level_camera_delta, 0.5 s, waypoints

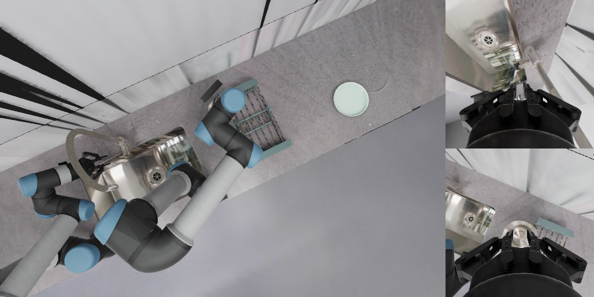R -29 926 263, -21 96 19, 67 0 74, 33. L -543 1006 35, 59 73 35, -25 -25 94, 17. Camera 1422, -1 100 9, 100 1 0

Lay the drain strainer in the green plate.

R750480628500566498467 L500500500500500500499
